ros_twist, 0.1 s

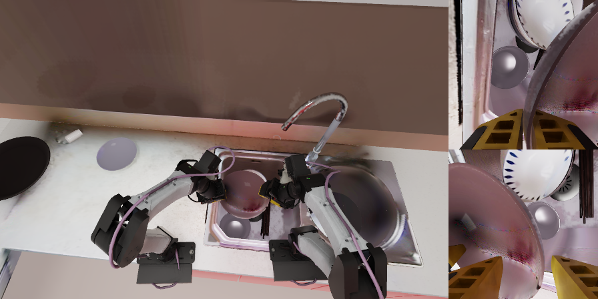R 166 -133 306, 19 46 -87, -33 -80 -50, 44. L 176 39 285, 4 -42 -91, 13 -90 42, 5. Camera -169 27 1145, 54 -1 -84, -2 -100 -1

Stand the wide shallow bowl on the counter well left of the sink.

right_twist: {linear: {x: -0.002, y: -0.013, z: 0.027}, angular: {x: 0.00, y: 0.00, z: 0.00}}
right_gripper: {position: 0.045}
left_twist: {linear: {x: 0.000, y: 0.000, z: 0.000}, angular: {x: 0.02, y: 0.01, z: 0.02}}
left_gripper: {position: 0.000}
